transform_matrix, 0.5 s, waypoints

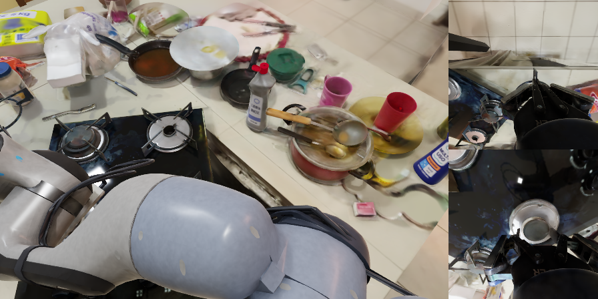R 373 389 79, 6 11 -99, -89 46 0, 77. L 594 713 160, 0 0 -100, 70 72 0, 4. Camera 148 2 748, 55 2 -84, 4 -100 0
right matrix: -0.454 -0.889 0.062 0.373 -0.882 0.458 0.113 0.389 -0.129 -0.004 -0.992 0.079; gripper: 0.077
left matrix: -0.716 0.698 -0.003 0.594 0.698 0.716 0.002 0.713 0.003 -0.001 -1.000 0.160; gripper: 0.004

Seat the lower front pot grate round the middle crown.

right matrix: -0.465 -0.883 0.064 0.372 -0.875 0.470 0.119 0.387 -0.135 0.000 -0.991 0.093; gripper: 0.079
left matrix: -0.719 0.695 -0.001 0.594 0.695 0.719 -0.001 0.712 0.000 -0.002 -1.000 0.160; gripper: 0.000
